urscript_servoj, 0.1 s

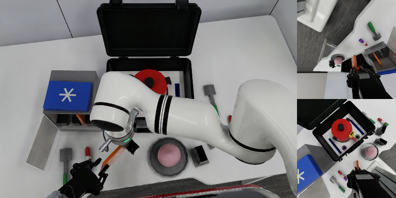R joints 84 127 -125 -48 53 81 116, 300 72 134, 9 3 -100, -71 -70 -8, 8. L joints 8 -76 153 111 53 -13 106, 242 135 152, 59 -52 -61, 71 70 9, 22. Camera 107 26 827, 42 -5 -91, -11 -99 0
servoj([1.4700, 2.2193, -2.1769, -0.8318, 0.9335, 1.4090, 2.0284]) # right
rq_move(222) # right
servoj([0.1468, -1.3225, 2.6617, 1.9442, 0.9233, -0.2231, 1.8446]) # left
rq_move(165) # left

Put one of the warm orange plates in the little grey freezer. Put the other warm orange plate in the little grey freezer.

servoj([1.4876, 2.1931, -2.2163, -0.8353, 0.9856, 1.3867, 2.0434]) # right
rq_move(255) # right
servoj([0.1079, -1.3594, 2.6795, 1.9088, 0.9079, -0.2418, 1.8496]) # left
rq_move(176) # left
